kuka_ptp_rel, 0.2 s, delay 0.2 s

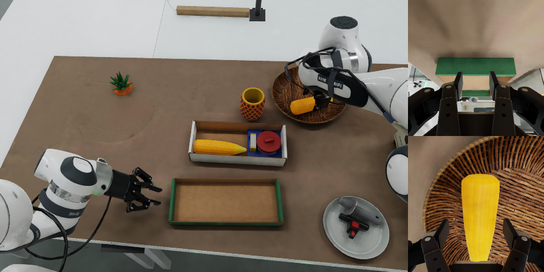R joints 1 37 10 -84 -8 122 -96, 703 -248 58, -1 0 -100, 93 37 0, 76. L joints -12 -21 11 -169 -62 130 -45, 309 248 57, 5 -72 -69, 100 7 0, 40. Camera -4 16 949, 52 10 -85, 10 -99 -6

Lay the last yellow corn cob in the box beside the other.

R: PTP_REL {A1 0.04, A2 0.31, A3 -0.06, A4 0.09, A5 -0.01, A6 0.22, A7 -0.01}
R: GRIP(76.2)
L: GRIP(40.0)
